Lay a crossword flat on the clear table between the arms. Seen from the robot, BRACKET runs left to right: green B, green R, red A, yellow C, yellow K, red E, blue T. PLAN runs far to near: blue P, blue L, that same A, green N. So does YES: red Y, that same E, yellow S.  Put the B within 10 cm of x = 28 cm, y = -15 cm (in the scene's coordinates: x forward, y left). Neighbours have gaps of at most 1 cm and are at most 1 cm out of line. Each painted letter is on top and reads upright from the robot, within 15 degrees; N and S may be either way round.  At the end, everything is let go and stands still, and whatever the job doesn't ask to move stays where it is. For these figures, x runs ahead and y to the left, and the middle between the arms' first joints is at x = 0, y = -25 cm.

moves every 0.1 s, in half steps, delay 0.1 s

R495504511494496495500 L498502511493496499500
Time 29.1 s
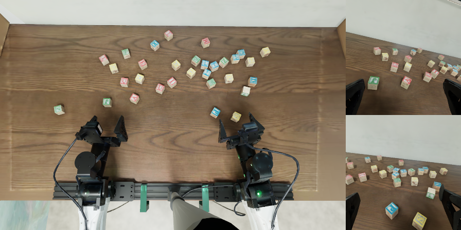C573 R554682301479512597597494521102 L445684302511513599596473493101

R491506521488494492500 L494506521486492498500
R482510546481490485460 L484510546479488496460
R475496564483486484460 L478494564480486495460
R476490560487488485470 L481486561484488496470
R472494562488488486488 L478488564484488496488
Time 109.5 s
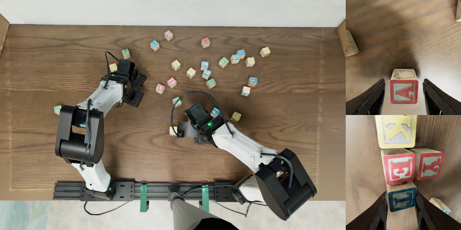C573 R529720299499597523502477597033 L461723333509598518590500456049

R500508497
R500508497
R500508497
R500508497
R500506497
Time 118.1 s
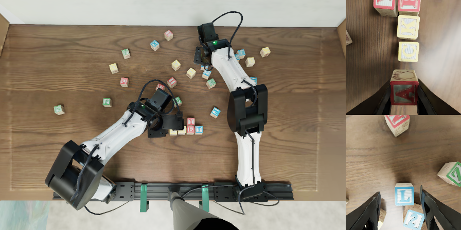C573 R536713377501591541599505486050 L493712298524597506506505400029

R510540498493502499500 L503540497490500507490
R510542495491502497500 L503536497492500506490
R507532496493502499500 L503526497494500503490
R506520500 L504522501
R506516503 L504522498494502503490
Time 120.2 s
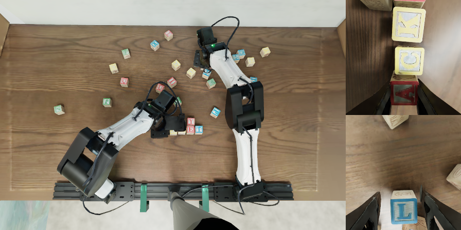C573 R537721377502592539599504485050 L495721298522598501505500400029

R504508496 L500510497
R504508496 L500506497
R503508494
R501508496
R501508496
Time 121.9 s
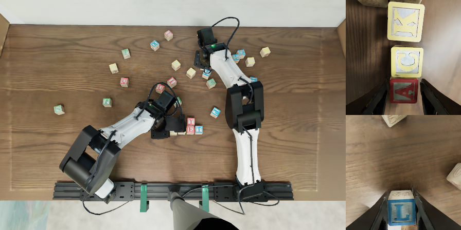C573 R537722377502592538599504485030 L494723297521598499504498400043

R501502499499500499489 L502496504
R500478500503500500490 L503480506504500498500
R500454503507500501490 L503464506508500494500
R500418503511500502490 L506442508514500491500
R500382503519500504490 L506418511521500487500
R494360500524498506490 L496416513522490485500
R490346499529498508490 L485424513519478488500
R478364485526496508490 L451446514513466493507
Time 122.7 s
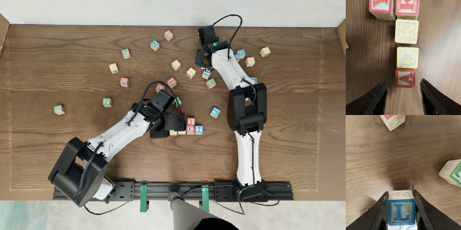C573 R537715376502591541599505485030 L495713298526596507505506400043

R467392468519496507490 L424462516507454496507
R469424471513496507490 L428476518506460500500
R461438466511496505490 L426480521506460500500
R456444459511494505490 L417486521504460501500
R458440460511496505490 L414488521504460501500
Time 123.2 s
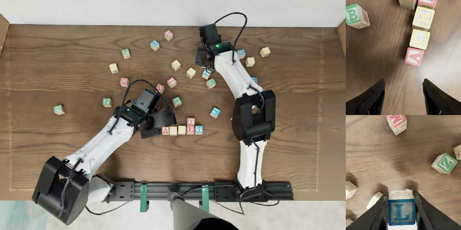C573 R535706370500590544599507485030 L485708300527595515526508404049

R456436462514496505490 L413488520504460501500
R456438462516496507490 L409490518501460501500
R461444463514496505490 L416490517501464501500
R461446460511496505490 L416490517504462501500
R461448457511496505490 L411492515504460501500
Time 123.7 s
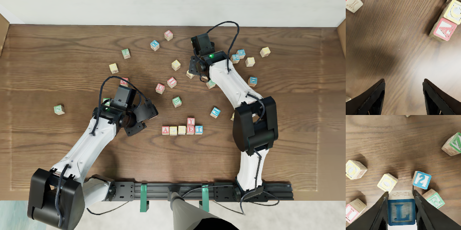C573 R529705361497590544599509488030 L469707304523595521549507413049

R464448463513498504490 L418492514501464501500
R462448461513498504490 L416492514501464501500
R461450460513498504490 L413492514501462501500
R464452463511498505490 L420490512503464500500
R462452461513498507490 L420490512503464500500
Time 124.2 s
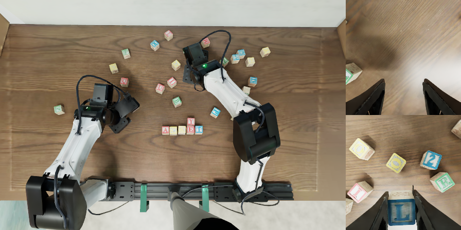C573 R522705352496590544599509490030 L453707307518595525568507427049

R462452459513498507490 L413490514501462501500
R465454461511498505490 L421490514501464501500
R462454461511496505490 L418490517501464501500
R463456460513496507490 L413488522503462500500
R465456461513498507490 L416484525504464501500
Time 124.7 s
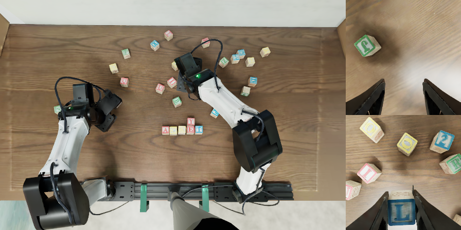C573 R516706343494590543599510492030 L438708308512596527583505444049

R463456460511498505490 L416482528506462503500
R462458459511498505490 L409480530506460503500
R466460463511498505490 L413480528506462503500
R465460461513498507490 L409482530506462503500
R463460460513498507490 L405482528507460504500
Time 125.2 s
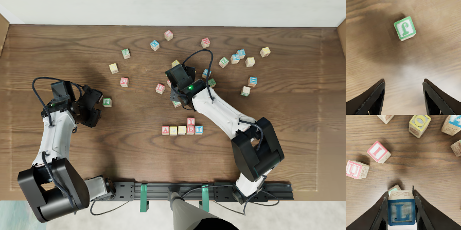C573 R510706334493590543599510494030 L423708311507596528593503464049

R465460461512498508490 L409482527506462505500
R465462461512498508490 L407482523504460504500
R465462459512498508490 L400482524504458504500
R468464461510498507490 L404482523504460504500
R463464460510498507490 L403482521504460507500
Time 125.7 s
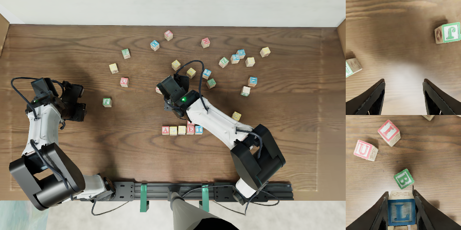C573 R504707325491590543599511497030 L408708315502596529599502487049

R465466459510500507490 L397482521504458507500
R468466461510500507490 L403484518504460507500
R471468461510500507490 L406488515502458507500
R474470467510500507490 L413488514500460506500
R475472468510498507490 L416488514500460506500
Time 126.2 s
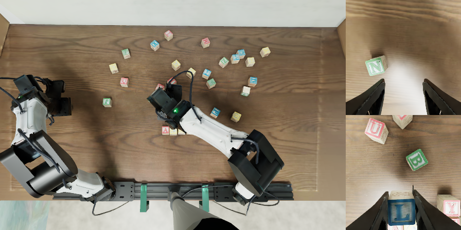C573 R498708317491590543599511498030 L394709319496596529600502508049

R481468479510498507490 L432488508500468506500
R484474485509500505490 L443494502500470506500
R484476491509500505490 L450498500499470504500
R484482491507498507490 L450500500499470504500
R488486492507498504490 L455500501499476504500
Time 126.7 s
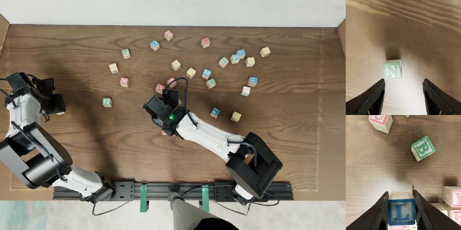C573 R496709313490590543599511499030 L387711320493596526597501524049

R491490495 L460498501500484506500
R491492497504498501490 L466500501500488506500
R493496499 L468500502499490507500
R494500497501498499490 L469502501497490506500
R494502497 L469498501499492507500
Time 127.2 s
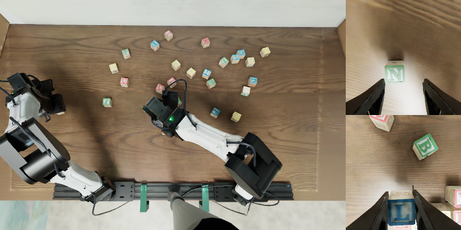C573 R495710312490590543599512499030 L385714320494597523596499529049

R494498497 L469492501502492507500
R493492499 L468486502503492508500
R493490499 L469486501502492507500
R493490499 L469486501502492507500
R493490499 L469486501502492507500
R493490499 L470486499502492507500
R493490499 L470486499502492507500
R493490499 L470486499502492507500
R493490499 L470486499502492507500
R493490499 L470486499502492507500
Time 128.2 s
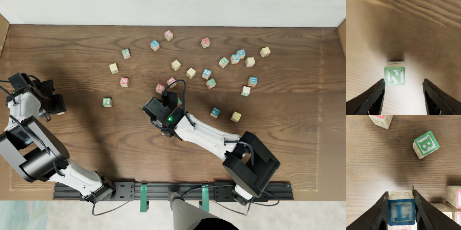C573 R495712312491590543599511499030 L385715320494597523596499529049

R496490502 L475488501502494507500
R497490503 L486492500500496506500
R497490503 L492496500
R497490503 L496496502
R497490503 L496496502
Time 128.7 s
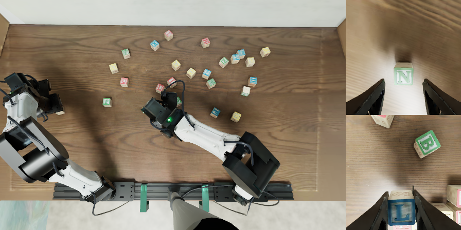C573 R495712312491590543599510500030 L382714320491597523595502532049

R497490503 L496496502
R497492503 L496496502
R496492502 L496496502
R496492502 L497496503
R496492502 L497496503
R497492503 L497496503
R497492503 L497496503
R497492503 L497496503
R497492503 L497498503
R497492503
R497492503
R497492503
R497508500500500500490 L501512499499500499500
R497522497497500497490 L501522499496502496500
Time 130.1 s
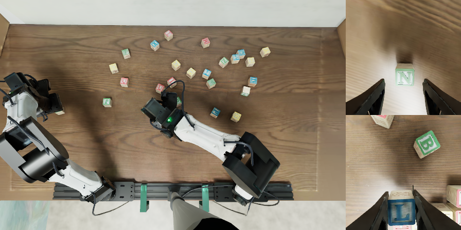C573 R495712312491590543599510500030 L381714321490597523595502532049

R498524496 L503522497496502496500
R501534493494500495490 L504528496493502496500
R503544491493500490490 L501526496494500497500
R504550490491500489490 L501530496494500497500
R503546491493500490490 L503524497
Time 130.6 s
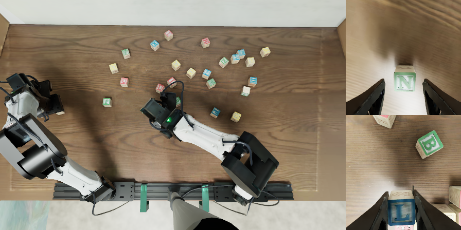C573 R494713312491590543599510500030 L381717321491597521595501532049

R501540493493500493490 L504522496496502496500
R501538493493500493490 L504522496496502496500
R501542493494500492490 L503526497
R500544494494500492490 L501524499
R500538494494500495490 L503518497
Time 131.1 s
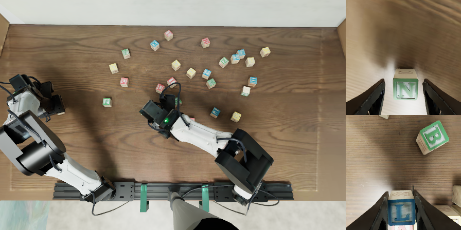C573 R494717311493591541600507501030 L381721321492598520595501532049

R501530496496500496490 L505514494
R501526496496500496490 L507512493
R505526494494500495490 L507512493
R505526494494500495490 L505512491
R505526494494500495490 L507512493
R505526494494500495490 L507512493
R505526494494500495490 L507512493496500496500
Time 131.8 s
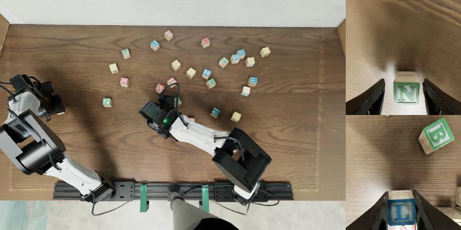C573 R494718311493591541600507501030 L381721321492598520595501532049

R503522494496500496490 L507512493
R501512496 L507512493
R500506497 L505510494
R500504497 L505508494
R500504497 L505508494
R500504497 L505508494
R500504497 L505508494
R500504497 L505508494
R500504497 L505508494
R500504497 L505508494
R500504497 L505506494
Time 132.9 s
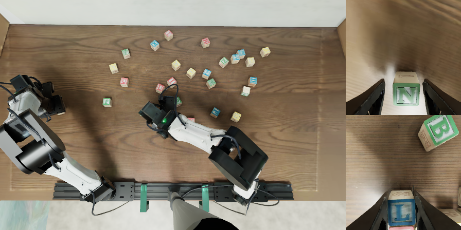C573 R494721310495592540600505501030 L381722321492598520595501532049

L504504496
L503502497
L503502497
L503502497
L503502497
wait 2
R501500499500500500515 L503502497499500499468
R501500499500500500515 L503502497499500499468
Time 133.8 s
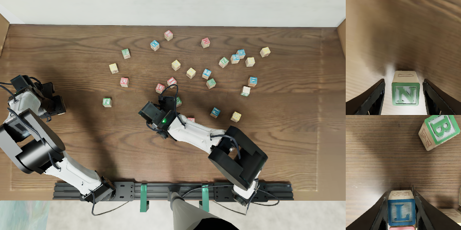C573 R494721310495592539600505501031 L381723321493598519595501532041

R501500499500500500511 L501502499500500500485
L500502500500500500489
L500502500500500500489
L500502500500500500489
R500482500503500503500 L499482501503500503490
R499464501504500507500 L497462503506500505490
R499438501509500511500 L497434503513500510490
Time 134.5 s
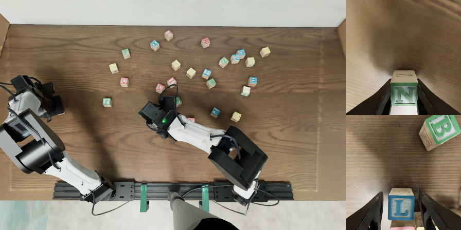C573 R494721310495592539600505501044 L381723320493598518595500532029

R500412503512500517500 L497406506519500515490
R506404503513496512500 L506392505522502515490
R517412502510490507500 L523402497519504512490
R535436503506484497506 L552432486514508505490
R547450506504478493506 L577456477510508501490
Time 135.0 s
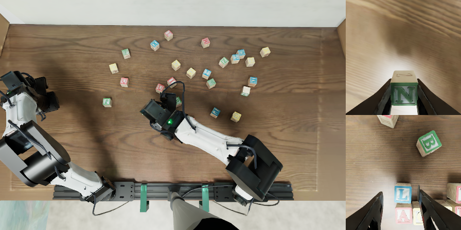C573 R494708310488589544599511503045 L381708321486595527595504532029

R548464507503480491500 L579472481507510498490
R554474507500478489500 L586478485506510497490
R557480504500478489500 L591484482505508494490
R560480504500478489500 L597486479505508494490
R561480502500476489500 L597488479505508494490
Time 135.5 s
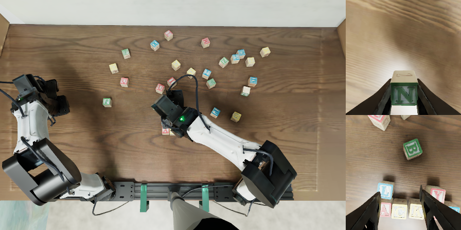C573 R503705311489590542599505514049 L395704316488595530596503527029

R561482502498474487500 L597492476504508493490
R559486501497474489500 L594494476503506494490
R558486503497472489500 L594496473503506494490
R559488501497472489500 L594496473503504494490
R557488501498472490500 L588498471501504496490
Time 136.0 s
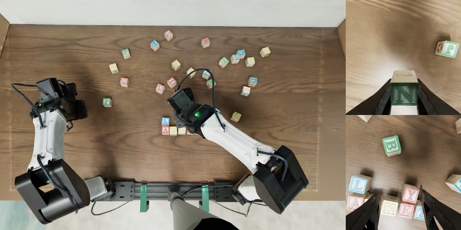C573 R515704312491592538597498526049 L413703313494595531598500521029

R558488500497470492500 L585498471501504496490
R558488500497470492500 L587500469501502496490
R555488500497470492500 L584502469500502497490
R554488498498470493500 L583502468500502497490
R555490497498468493500 L581504467500502497490
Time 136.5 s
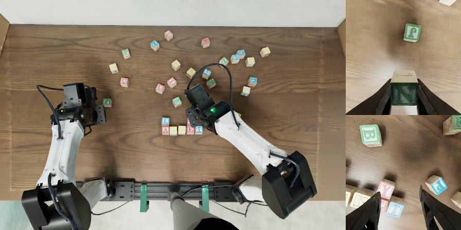C573 R526705313492594534592494539049 L431703309499595532599496515029

R555490497498470493500 L578504467
R554490496497468494500 L578504467500500497490
R554492496497468494500 L578504467500500497490
R552490497498468496500 L573504467
R552490497498466496500 L573504467501498499490
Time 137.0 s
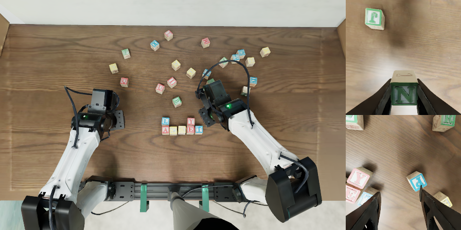C573 R538705314493595530585491551049 L449703304503595531599494509029

R554490496500466497500 L573506467501498499490
R551492496500466497500 L570506467501498499490
R549492494500466497500 L570506467500498497490
R549492494501466499500 L571506468500498497490
R548492493501466499500 L570508470
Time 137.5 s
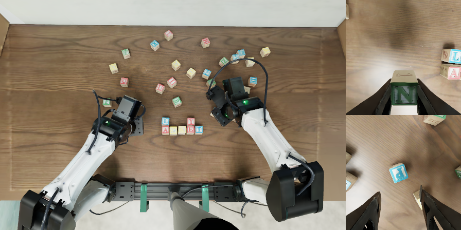C573 R549705314491596526576489564049 L466703299507595531600492504029

R548492493501466499500 L571506474501498499490
R548492496503464500500 L574500479503498497490
R547494497503466500500 L576494486506498497490
R544498497501464501500 L579492492507500496490
R537500496501464501500 L573494492507500496490
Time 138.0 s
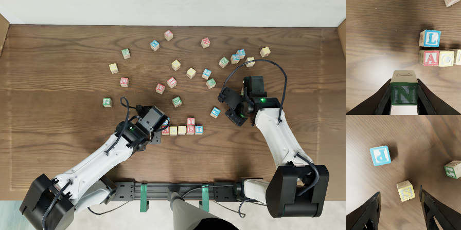C573 R560706315489596525565488575049 L482706292508596527600492501029

R532504498500466503500 L565494492507500496490
R520500499500472503500 L545492496507498496490
R516506501500474503500 L537498499506500497490
R511506505502476504500 L530502501
R513508507502480504500 L530504501503502500490
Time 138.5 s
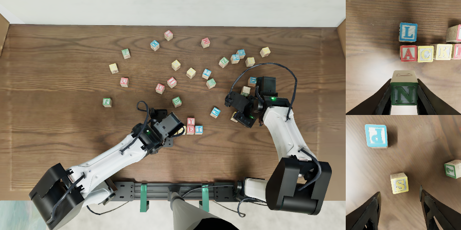C573 R566708313486597521553490584049 L491708290509596527600491499029

R507508507500486506500 L521504501
R503506508500490506500 L516504504503502500490
R500506508499494504500 L511504502501502501490
R500506511499496504500 L510506501
R500506511 L510506501503502503490
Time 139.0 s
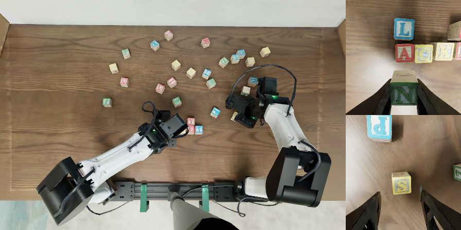C573 R568712313484597516548494587049 L493711290507597524600493500029

R502502513 L511502502
R500496511 L510498501
R499494507 L510494504
R500494506 L510492504506502497490
R500494506 L510492504504502498490
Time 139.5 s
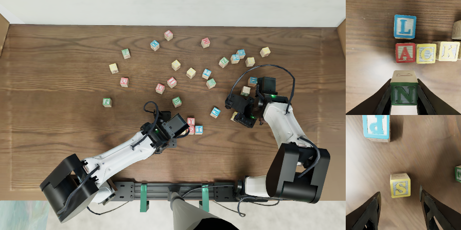C573 R568714313484597516548494587049 L493712290506597523600494500029

R500494506 L509492503
R500494506 L509492503504502498490
R500494506 L509490503504502498490
R500494506 L509490503504502498490
R500494506 L509492503504502498490
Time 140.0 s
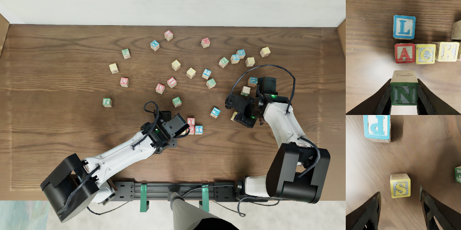C573 R568714313483597516547494588049 L494712290506597523600494500029

R500496506 L509492503504502498490
R500496506 L507492501
R502496504 L507492501
R502496504 L509492503
R502496504 L507492501
R502496504 L507492501
R502496504 L507492501
R502496504 L507492501
R503498503 L507492501
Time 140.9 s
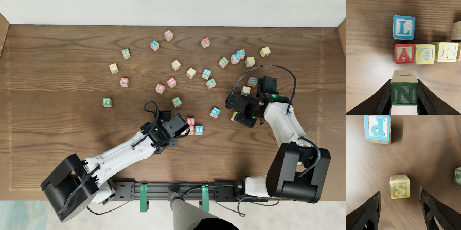C573 R567713314482597516547494588049 L494712290506597523600494500029

L507492501
L506492503
L504494504
L503494503
L501496501
